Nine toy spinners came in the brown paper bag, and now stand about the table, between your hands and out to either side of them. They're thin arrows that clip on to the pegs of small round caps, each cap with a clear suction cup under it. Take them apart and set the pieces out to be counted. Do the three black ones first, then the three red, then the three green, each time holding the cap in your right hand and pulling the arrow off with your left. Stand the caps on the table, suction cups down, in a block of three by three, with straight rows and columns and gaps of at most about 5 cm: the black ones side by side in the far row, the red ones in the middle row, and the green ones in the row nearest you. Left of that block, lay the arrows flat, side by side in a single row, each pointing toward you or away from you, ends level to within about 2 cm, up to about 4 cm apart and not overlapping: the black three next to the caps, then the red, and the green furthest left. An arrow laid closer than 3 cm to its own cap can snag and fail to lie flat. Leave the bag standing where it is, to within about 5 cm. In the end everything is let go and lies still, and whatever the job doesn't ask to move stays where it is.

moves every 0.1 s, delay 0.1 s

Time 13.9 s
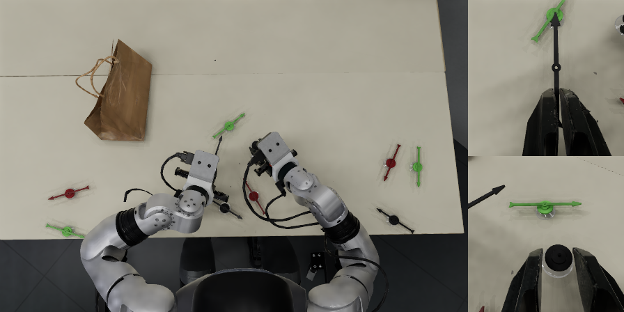C580 R511703292450558565579501561022e560682229 L487701277515575564598498480003e440675233

R503518504500510499490 L493520496498479502498
R502524504500506499490 L495528496497486502498
R500523502 L495528498498493503498
R497518501 L499523497
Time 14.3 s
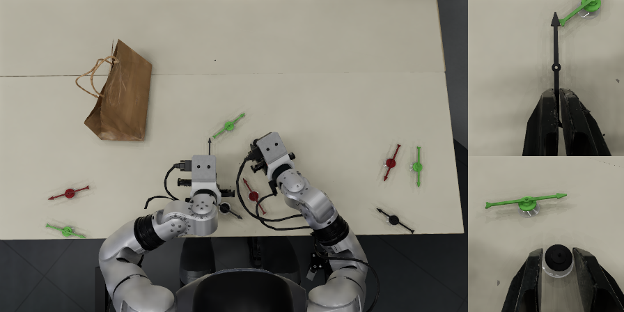C580 R512709294457558570585500552022e557685227 L485708277500576565600499502003e445680231

R498511499 L500515496
R498507498 L502509495
R498504497 L503506495
R498503497 L503505494
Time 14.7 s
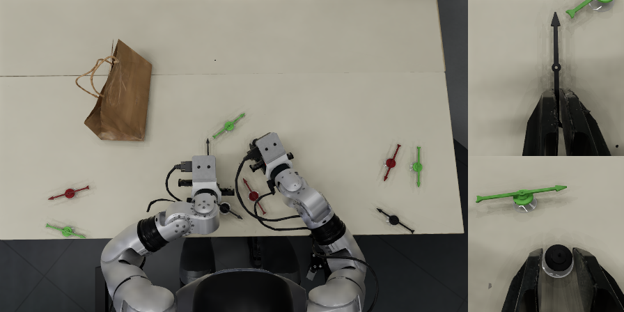C580 R512711294458558570585500552022e556685227 L484710278498576565600500503003e445682230

R498503497 L503504494
R498502497 L503504494
R498502497 L502503495
R499501498 L501502497
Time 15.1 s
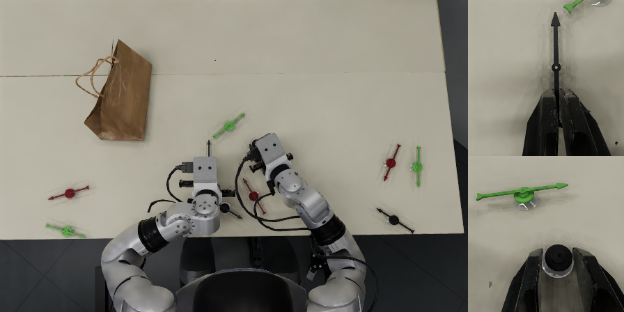C580 R512712294458558569585500552022e556685227 L485711277499576565600500502003e445682229

L501501498
hold
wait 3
R500500500499499500516 L500500500500500500514
R500500500500500500516 L500500500500500500510
